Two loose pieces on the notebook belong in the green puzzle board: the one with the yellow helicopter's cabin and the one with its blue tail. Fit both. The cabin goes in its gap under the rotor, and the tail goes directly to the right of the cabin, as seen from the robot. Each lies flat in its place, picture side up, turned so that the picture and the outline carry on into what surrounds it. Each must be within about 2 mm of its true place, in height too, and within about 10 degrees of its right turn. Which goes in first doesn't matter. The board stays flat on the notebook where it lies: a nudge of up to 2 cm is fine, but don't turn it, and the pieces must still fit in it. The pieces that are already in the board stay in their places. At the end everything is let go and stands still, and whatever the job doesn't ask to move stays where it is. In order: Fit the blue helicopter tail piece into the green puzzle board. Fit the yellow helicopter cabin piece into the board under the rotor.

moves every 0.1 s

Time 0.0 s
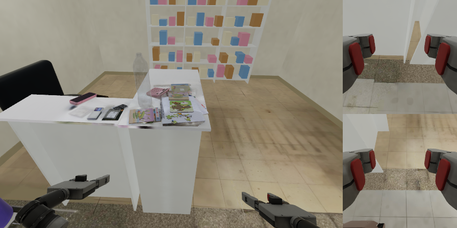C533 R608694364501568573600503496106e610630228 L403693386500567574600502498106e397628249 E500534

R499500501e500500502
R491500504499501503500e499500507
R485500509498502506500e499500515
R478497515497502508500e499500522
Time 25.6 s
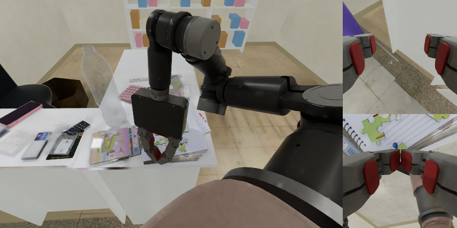C545 R490629325496599490592500462009e534565357 L321690272449568554574502567105e411624170 E456545

hold
R500499500
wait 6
R500499501500505500500
R499500501500511500500
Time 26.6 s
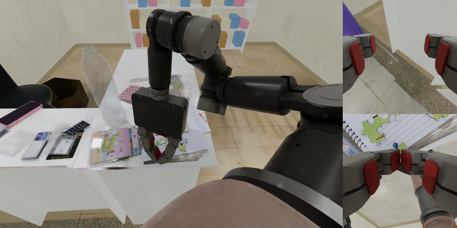C545 R490629325495599490590500457010e534565357 L321690272449568554574502567105e411624170 E456545

R499500501500512500500
R499500501500512500500
R500500501500507500500
hold
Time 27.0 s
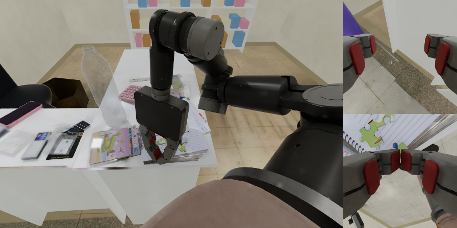C545 R489629325494599490584500446010e535565357 L321690272449568554574502567105e411624170 E456545

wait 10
R500498500
R500496500
R500493500
R500492501
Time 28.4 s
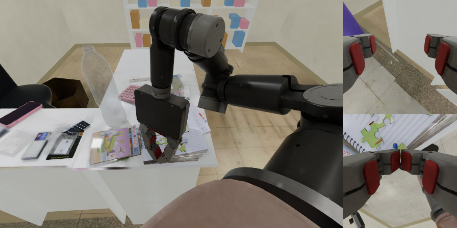C545 R490627325494599491584500445010e535564358 L321690272449568554574502567105e411624170 E456545

R499495501
hold
hold
hold
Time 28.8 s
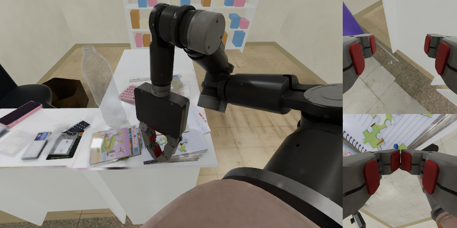C545 R490627326494599491583500445010e534563358 L321690272449568554574502567105e411624170 E456545

R501500499501496500537
R501500498501492499537
R501500498501490499513
R501500498501492500500
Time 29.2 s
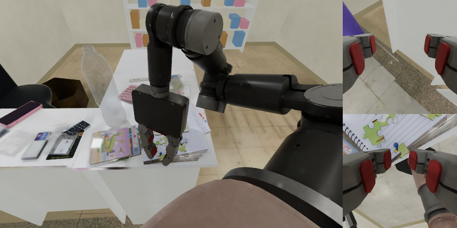C545 R490626325496600491588500453040e533563357 L321690272449568554574502567105e411624170 E456545

R501500498501492500507
R501500498501491499500
R502500498501491499500
R502500499501492500506
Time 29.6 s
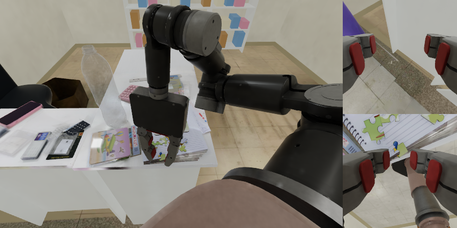C545 R491627325497600492594500466045e532562356 L321690272449568554574502567105e411624170 E456545

R501500498501492500500
R501501498501491500500
R501501498501491500500
R501500498501492499500e493504494
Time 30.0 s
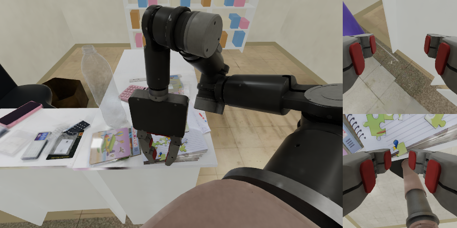C545 R491627324499600494598500478044e530562355 L321690272449568554574502567105e411624170 E456545

R501500498501492499500e493504494
R501500497501491500500
R501500498501490500500
R501500498501492500505
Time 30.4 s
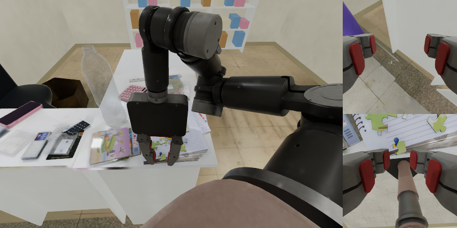C545 R492627323500600495600500492046e528563353 L321690272449568554574502567105e411624170 E456545

R501500498501492500500
R502500498501491500500
R502500498502491500507
R501500499501492500500e494505494
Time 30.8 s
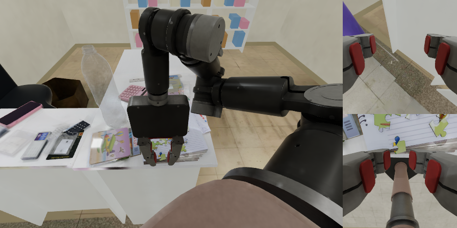C545 R493627323500600498600500504043e527563352 L321690272449568554574502567105e411624170 E456545

R501500499501492500500e495507494
R501501497501491501506
R501500497501490501500
R501500498501492500500
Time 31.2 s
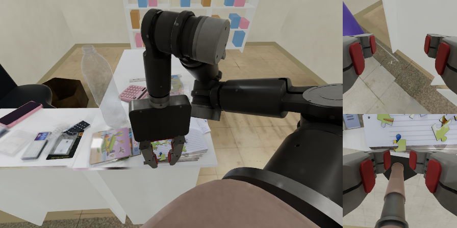C545 R493627322500600499599500517046e526565351 L321690272449568554574502567105e411624170 E456545

R500501499501496500500
R500502500
R500502500
R500502500
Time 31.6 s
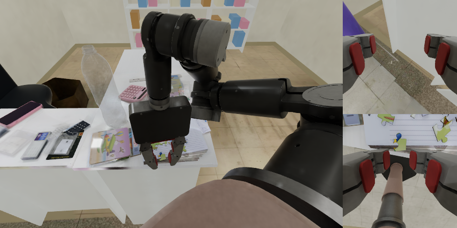C545 R493627322500600500598500520046e525565350 L321690272449568554574502567105e411624170 E456545

R500502500
R500502500500500500505
R500502500
R500503500
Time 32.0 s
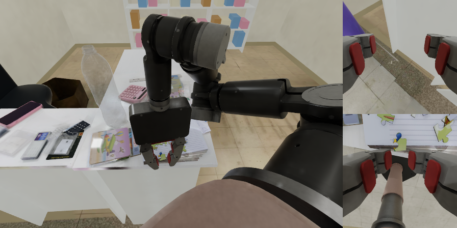C545 R493628321500600500598500520043e525566350 L321690272449568554574502567105e411624170 E456545

R500503500500500500507
R500502500
R500502501e498505497
R500502501500500500505e498506497
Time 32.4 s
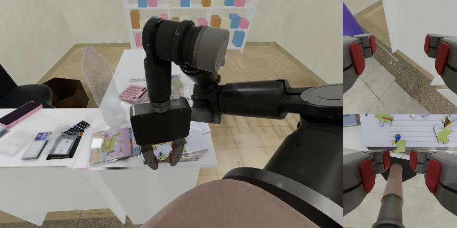C545 R494630322500600500598500519044e525568350 L321690272449568554574502567105e411624170 E456545

R500502500
R499502500
R500502500
R500502500
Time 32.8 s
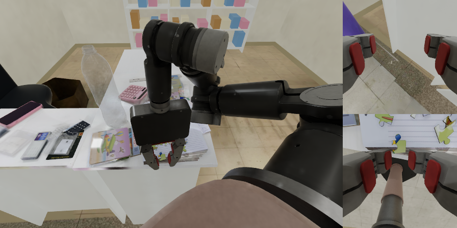C545 R493630322500600500598500519043e525569350 L321690272449568554574502567105e411624170 E456545

R500501500500500500505
hold
hold
R500500500500500500506
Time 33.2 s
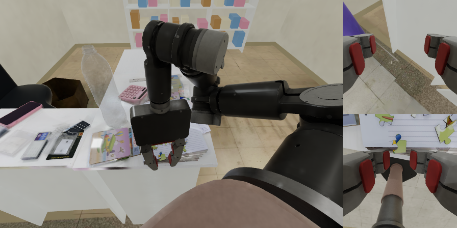C545 R493630322500600500598500520045e525569349 L321690272449568554574502567105e411624170 E456545

hold
hold
R500500500500500500507
hold
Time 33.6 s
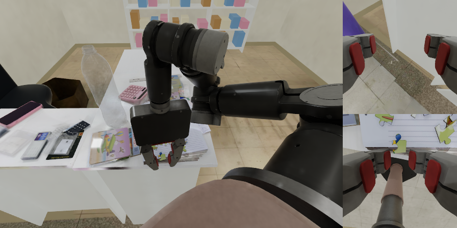C545 R493630322500600500598500520043e525569349 L321690272449568554574502567105e411624170 E456545

hold
R500500500500500500505
hold
hold
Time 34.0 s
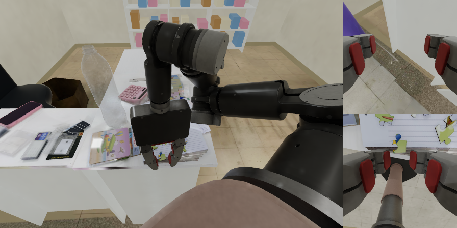C545 R493630322500600500598500520046e525569349 L321690272449568554574502567105e411624170 E456545

hold
hold
R499500500500500500505
hold
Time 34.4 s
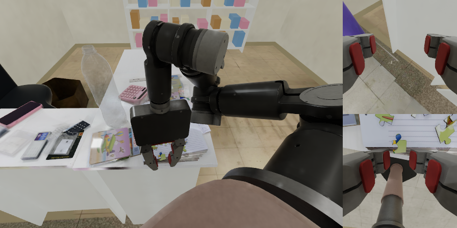C545 R493630322500600500598500520043e525569349 L321690272449568554574502567105e411624170 E456545

hold
R500500500500500500506
hold
hold
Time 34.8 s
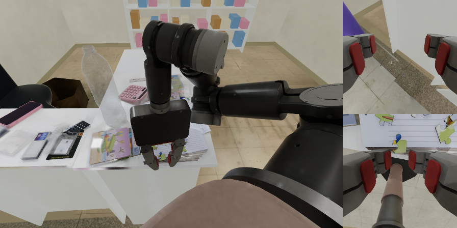C545 R493630322500600500598500520044e525569349 L321690272449568554574502567105e411624170 E456545

R500500500500500500506
R500500501
R499499502
hold
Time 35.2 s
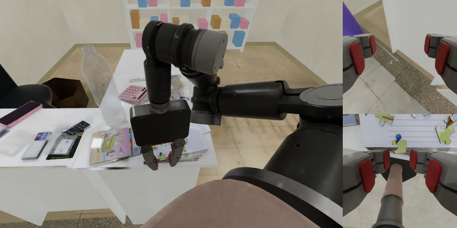C545 R493631322500600500598500520044e525569349 L321690272449568554574502567105e411624170 E456545

hold
hold
hold
hold
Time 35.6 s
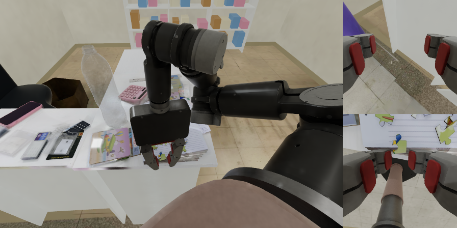C545 R493631322500600500598500520043e525569349 L321690272449568554574502567105e411624170 E456545

R501500500500500500505
hold
hold
R500500500500500500507
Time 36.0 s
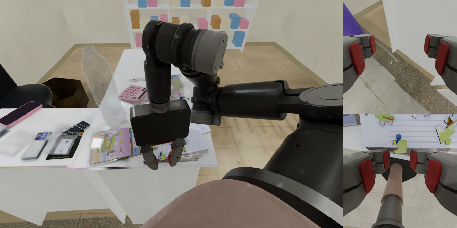C545 R493630322500600500598500520045e525569349 L321690272449568554574502567105e411624170 E456545

hold
hold
R500500500500500500507
hold
